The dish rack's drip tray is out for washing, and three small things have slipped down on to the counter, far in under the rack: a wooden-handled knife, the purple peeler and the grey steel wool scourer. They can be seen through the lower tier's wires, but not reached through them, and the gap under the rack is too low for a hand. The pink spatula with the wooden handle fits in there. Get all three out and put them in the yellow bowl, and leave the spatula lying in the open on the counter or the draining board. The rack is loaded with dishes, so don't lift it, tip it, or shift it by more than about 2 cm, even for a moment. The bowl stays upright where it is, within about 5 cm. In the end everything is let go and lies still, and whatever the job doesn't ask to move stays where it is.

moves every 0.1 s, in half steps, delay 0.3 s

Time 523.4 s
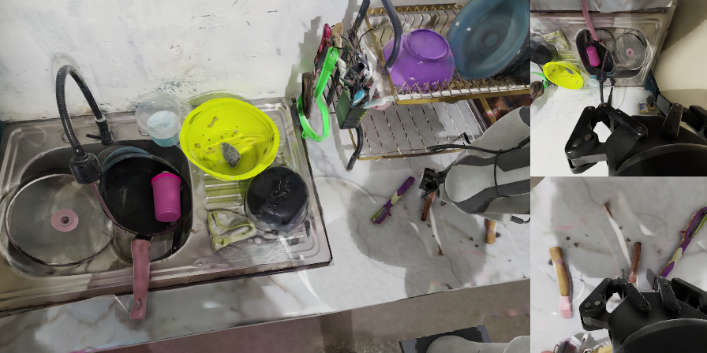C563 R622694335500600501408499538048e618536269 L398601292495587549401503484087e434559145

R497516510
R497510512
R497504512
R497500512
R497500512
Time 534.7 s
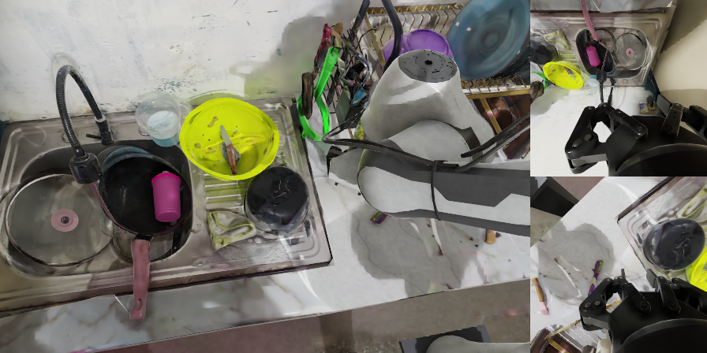C563 R561664327501600500411501545048e607531243 L398601292495587549401503484087e434559145

R630556528510532503500
R594546523508522501500
R568540518504514500500
R539532511502506498500
R519524506
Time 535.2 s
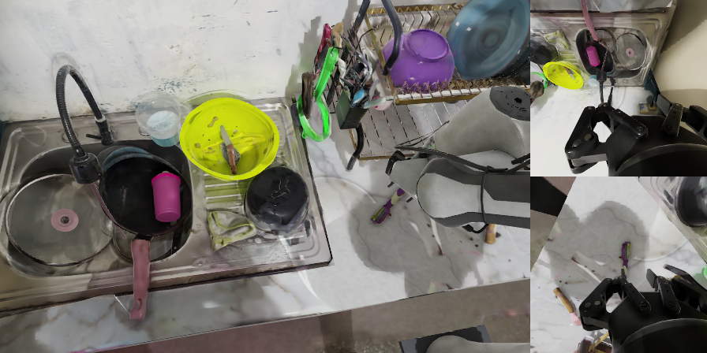C563 R592674331498600507427494568048e611531242 L398601292495587549401503484087e434559145

R510520501
R506516501
R506516501
R506516501
R506514499
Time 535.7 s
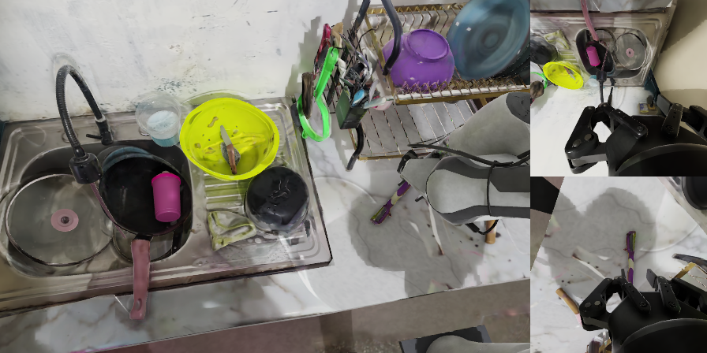C563 R598676332497600508431492572048e611531246 L398601292495587549401503484087e434559145

R504510498
R500506500
hold
hold
hold
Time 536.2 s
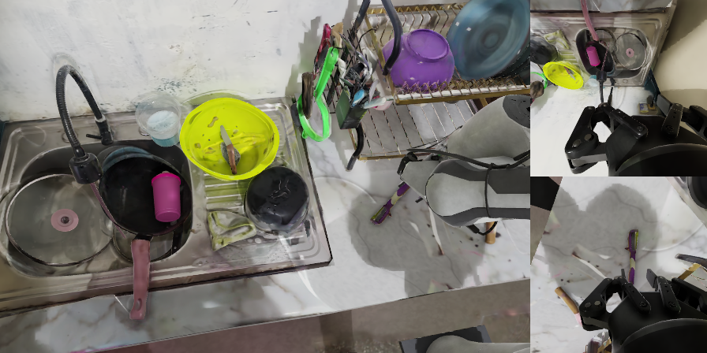C563 R599678332498600508430493571048e611531247 L398601292495587549401503484087e434559145

hold
hold
hold
hold
hold
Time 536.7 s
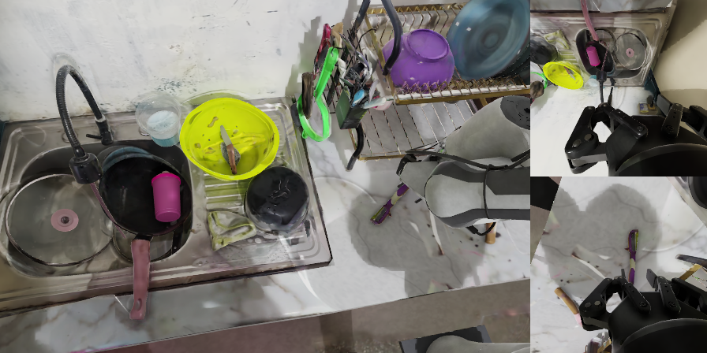C563 R599678332499600508430493571048e611531248 L398601292495587549401503484087e434559145

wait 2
R499526510494498501500
R498550516488496501500
R496562520486496502500
R495572522486496502500
R495572522488496503500
R498566520490496503500
R498556516492496501500
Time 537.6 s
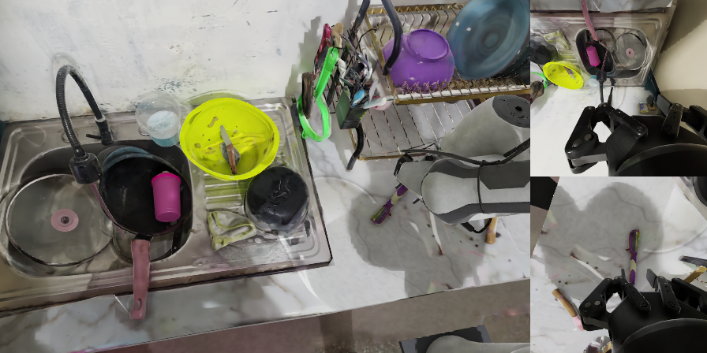C563 R599682333499600505430496571048e611532254 L398601292495587549401503484087e434559145

R501546512494496501500
R503538510
R503534508
R503530506
R503530506
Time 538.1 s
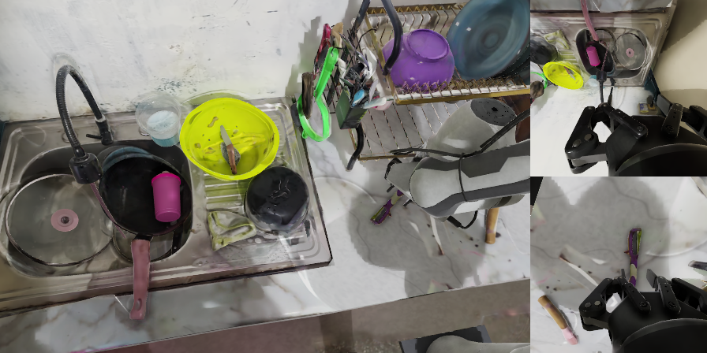C563 R598692335498600500428498570048e612536267 L398601292495587549401503484087e434559145

R503530504
R503524504
R503518504
R502512504
R502508504
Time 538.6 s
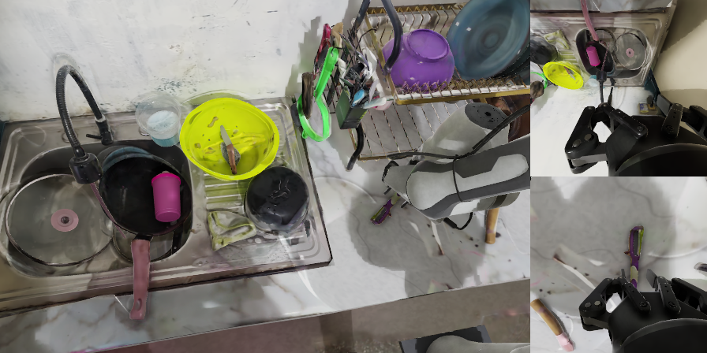C563 R598696335497600499428499569048e612538272 L398601292495587549401503484087e434559145

R502508504
R500506502
R498504502
hold
hold
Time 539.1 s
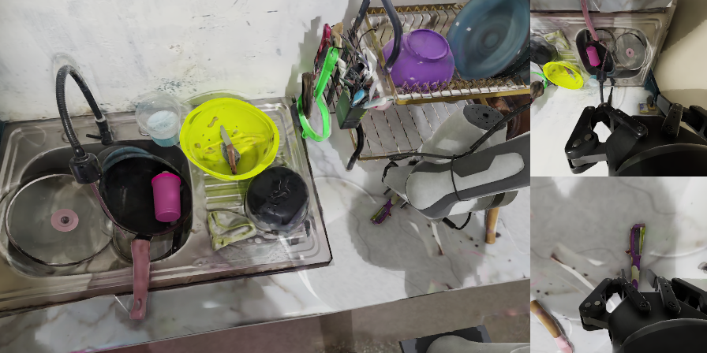C563 R598697336497600499428499569048e612539274 L398601292495587549401503484087e434559145

hold
hold
hold
R500498498502500500460
R500498498502500500460
R500498498500500500460
